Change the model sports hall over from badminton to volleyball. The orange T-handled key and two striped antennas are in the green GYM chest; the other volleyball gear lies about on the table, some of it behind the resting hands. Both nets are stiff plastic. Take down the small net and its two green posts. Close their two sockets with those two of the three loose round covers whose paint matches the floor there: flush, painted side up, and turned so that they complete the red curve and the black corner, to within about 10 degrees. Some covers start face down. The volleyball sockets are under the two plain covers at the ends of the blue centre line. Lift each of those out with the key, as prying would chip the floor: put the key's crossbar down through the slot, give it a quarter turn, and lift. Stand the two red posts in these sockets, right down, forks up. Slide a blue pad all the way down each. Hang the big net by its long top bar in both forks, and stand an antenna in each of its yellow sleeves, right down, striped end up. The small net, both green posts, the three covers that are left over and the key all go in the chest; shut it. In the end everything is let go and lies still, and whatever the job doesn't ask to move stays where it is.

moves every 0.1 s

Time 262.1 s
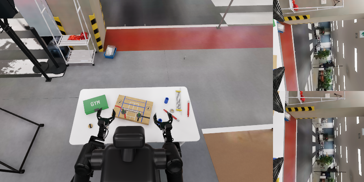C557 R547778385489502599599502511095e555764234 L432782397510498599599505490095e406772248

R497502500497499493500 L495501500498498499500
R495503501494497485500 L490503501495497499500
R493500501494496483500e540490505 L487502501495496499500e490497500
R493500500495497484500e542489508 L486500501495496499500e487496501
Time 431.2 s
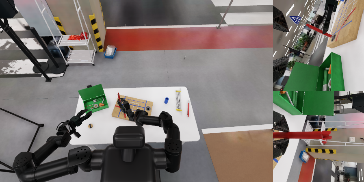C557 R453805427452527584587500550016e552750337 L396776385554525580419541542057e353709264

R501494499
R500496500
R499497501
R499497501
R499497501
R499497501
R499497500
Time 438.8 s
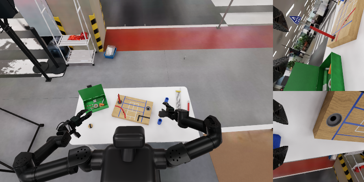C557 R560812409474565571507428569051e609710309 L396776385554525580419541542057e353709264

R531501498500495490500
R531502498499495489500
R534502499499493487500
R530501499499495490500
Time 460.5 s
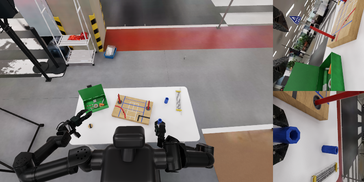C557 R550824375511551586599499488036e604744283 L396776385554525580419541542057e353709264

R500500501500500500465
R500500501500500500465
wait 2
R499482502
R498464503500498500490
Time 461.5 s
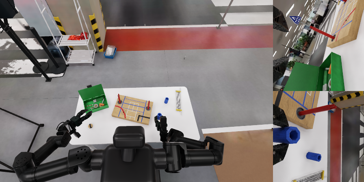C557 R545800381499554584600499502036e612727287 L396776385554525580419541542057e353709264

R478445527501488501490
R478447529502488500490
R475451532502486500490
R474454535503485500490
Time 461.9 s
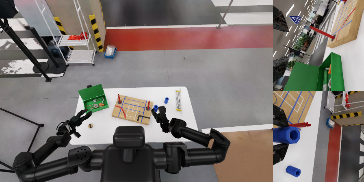C557 R535782392482555582598499522036e614719291 L396776385554525580419541542057e353709264

R478462534503487501490
R483473529503490501490
R487482523502492500490
R489487517501494500490
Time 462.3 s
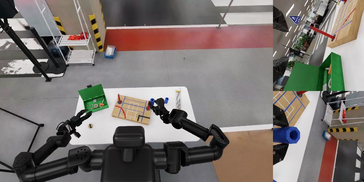C557 R528773402469553579593499536036e612721296 L396776385554525580419541542057e353709264

R494491511501497500490
R494496509501496500490
R492500509501494501490
R494500510501495501490e498499507
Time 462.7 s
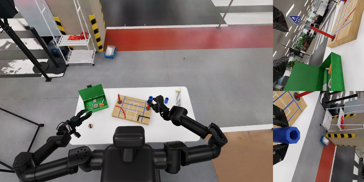C557 R525771406463551578590500543036e611722299 L396776385554525580419541542057e353709264

R496501508500496500490e498498507
R496500507500496499490
R496501506500496500490
R495501506501496500490
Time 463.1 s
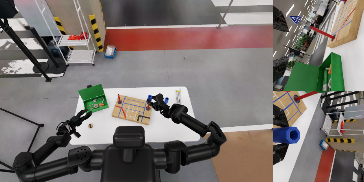C557 R523771409459551575587499548036e610722301 L396776385554525580419541542057e353709264

R496502505501497500490
R497501503
hold
hold
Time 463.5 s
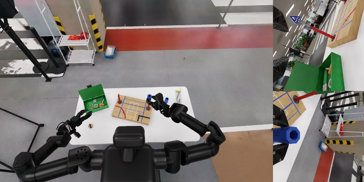C557 R522771410457550575587499550036e610723302 L396776385554525580419541542057e353709264

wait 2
R500504499
R501507498
R502509497
R503509497
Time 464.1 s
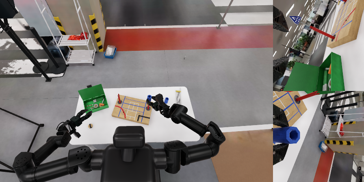C557 R523773409457550575586499550036e610723302 L396776385554525580419541542057e353709264

R502508499
R501506499
R500505499
R500505499
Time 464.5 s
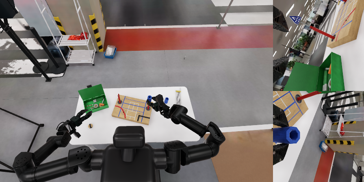C557 R523775409457550575586499550036e610724301 L396776385554525580419541542057e353709264

R500507499
R500508499
R500507499
R500504499
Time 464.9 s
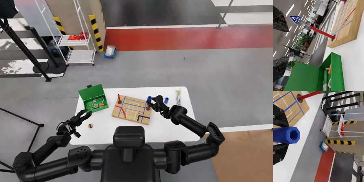C557 R523777409457550575586499550036e610725301 L396776385554525580419541542057e353709264

hold
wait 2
R499509500
R499517500
R499524499
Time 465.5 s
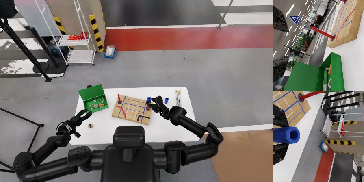C557 R523782409457550575586499550036e609727301 L396776385554525580419541542057e353709264

R500524499
R500527499
R501530499
R501532498
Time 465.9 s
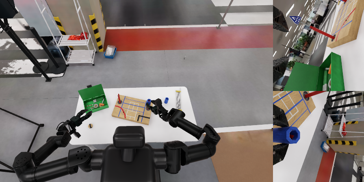C557 R523792409457550575586499550036e607732302 L396776385554525580419541542057e353709264

R501532498
R500532498
R501532498
R501531499
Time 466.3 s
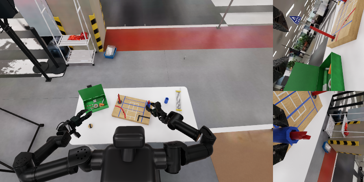C557 R523804409457550575586499550036e604737302 L396776385554525580419541542057e353709264

R501531499499500501490
R501527499
R502524498
R501513499500500500519
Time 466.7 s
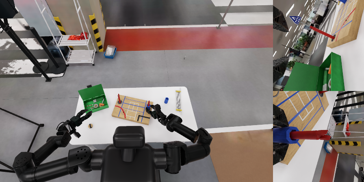C557 R523814409456550575586500551036e602742302 L396776385554525580419541542057e353709264

R501505499500500500519
R501500501500500500517
R500500500500500500508
hold
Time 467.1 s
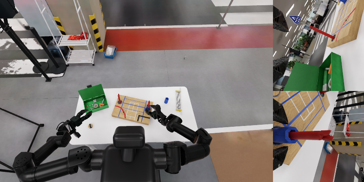C557 R523815409456550575586500551053e602742301 L396776385554525580419541542057e353709264

hold
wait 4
R507492489
R514485478
R511488482
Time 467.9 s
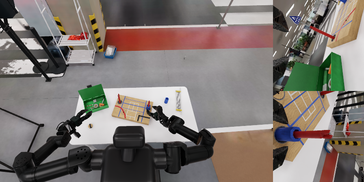C557 R527811404456550575586500551053e606737298 L396776385554525580419541542057e353709264

R515485491499504500500
R525479496498508500500
R531480506499510499508
R530486513499512499508
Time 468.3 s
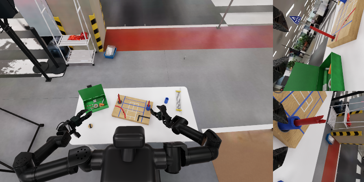C557 R537805404467552578592500539056e609731295 L396776385554525580419541542057e353709264

R529488516498512499506
R529491518499512499507
R531494520500513499506
R529499517500513500500
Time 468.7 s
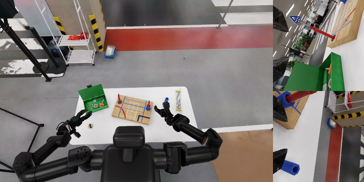C557 R550803410483554582598500521064e609730296 L396776385554525580419541542057e353709264

R528502518500513500507
R529507518500515500505e494507509
R524506515500512499500
R521512514500512499506
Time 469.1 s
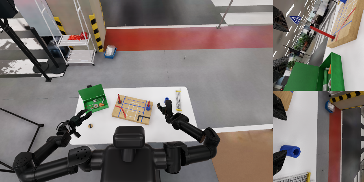C557 R561806417499554584600499501069e607733299 L396776385554525580419541542057e353709264

R522515516501515500505
R515513511500511500500
R511513508500510500500
R511512509501512500500
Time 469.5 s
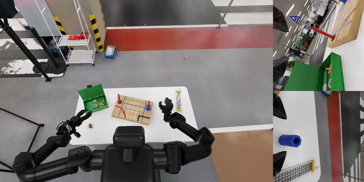C557 R568811421515554583599499483073e603740302 L396776385554525580419541542057e353709264

R508512508501510500500
R507510506501508500500
R506508505502507500500
R503507504501507500500
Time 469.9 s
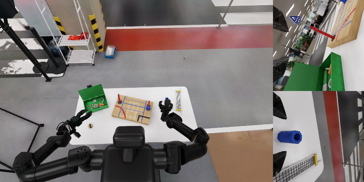C557 R570815423525552582596499472073e598746305 L396776385554525580419541542057e353709264

R503507503501507500500
R503506504501506500500
R504507503501506499500
R503505503501506499500
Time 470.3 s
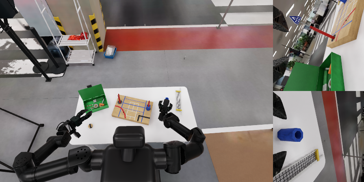C557 R571818424532551580593499463073e594749306 L396776385554525580419541542057e353709264

R501504502500503500500
hold
R502499501
R501499501
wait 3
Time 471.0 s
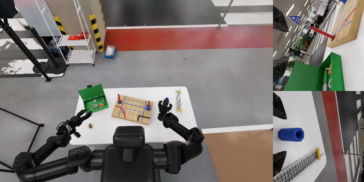C557 R571819424534551579592499462073e592751307 L396776385554525580419541542057e353709264

R503504508501501500489
R505509516501501500489
R504510516500500500487
R505508513500500500492
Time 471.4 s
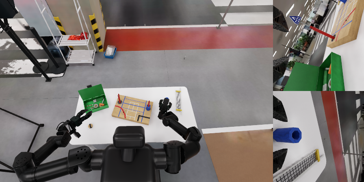C557 R573822430534550580592500461061e589752310 L396776385554525580419541542057e353709264

R504506510500500500495
R503506508
R502503505500500500460
R500501502500500500460
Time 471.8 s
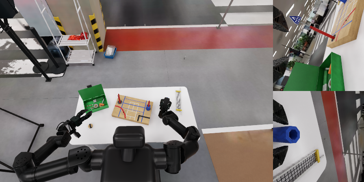C557 R574823432534550580592500461043e588753311 L396776385554525580419541542057e353709264

R499500500500500500460
R499500500500500500466
R499500500500500500465
R499500500500500500465
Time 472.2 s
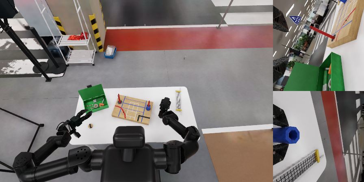C557 R574823433534550580592500461036e588752311 L396776385554525580419541542057e353709264

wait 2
R497483500499499500490
R494465500
R485449503501496500490
R475448502501494500490
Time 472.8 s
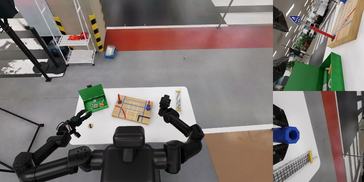C557 R570810432532552580593498464036e593747312 L396776385554525580419541542057e353709264

R468450501500493501490
R464451501500493501490
R461454501500493501490
R457458500500492501490
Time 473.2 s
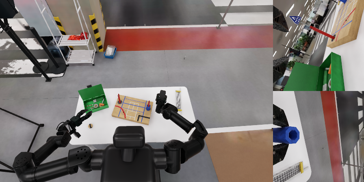C557 R556792432524553581596499473036e595742315 L396776385554525580419541542057e353709264

R454462499500492500490
R450466499500492501490
R455475500500492501490
R462481500500493500490
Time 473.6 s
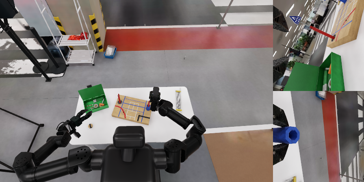C557 R538781432515554583599499483036e592740320 L396776385554525580419541542057e353709264

R465486499500494500490
R476492498500496501490
R476495498499496500490
R469495498499495500490
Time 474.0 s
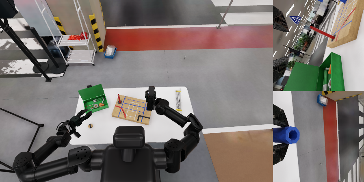C557 R526777431509554583599499490036e588740324 L396776385554525580419541542057e353709264

R462492498500494501490
R478496498500496500490
R477497499499496500490
R469496498499494500490
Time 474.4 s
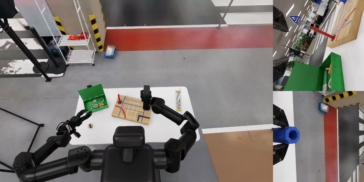C557 R515774431503555584600500497036e583741329 L396776385554525580419541542057e353709264

R463494498500493500490
R478497499500496500490
R477497499500496500490e491495510
R470497498500494500490e487494512
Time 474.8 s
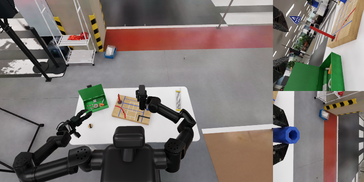C557 R503772431497555584600500504036e578740333 L396776385554525580419541542057e353709264

R462495497500492500490
R477498499499495500490
R477497499500496500490
R470497499500494500490
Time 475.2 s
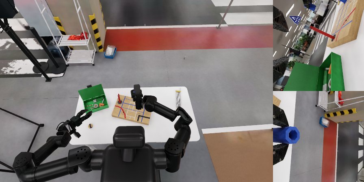C557 R491771430490555583599500512036e573739336 L396776385554525580419541542057e353709264

R462497497500492500490
R478498499500495500490
R477499499500495500490
R470499499500493499490
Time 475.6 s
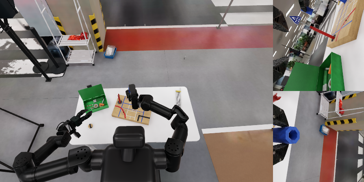C557 R480769430482555582598500521036e567738340 L396776385554525580419541542057e353709264

R462498497501491500490
R477498499501495500490
R478501498500494500490
R471502499500492500490
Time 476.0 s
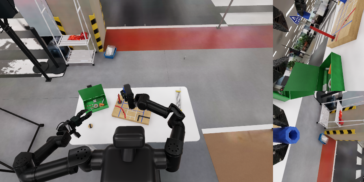C557 R467769429473554580595501531036e562737342 L396776385554525580419541542057e353709264

R470502498501492500490
R477502499501493500490
R482504499501493500490
R485505500501494500490
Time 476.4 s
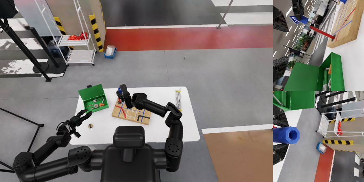C557 R458769429465552578591501541036e558736344 L396776385554525580419541542057e353709264

R488506499500495499490
R490505499501496499490
R492503499501496500490
R493505498500496500490
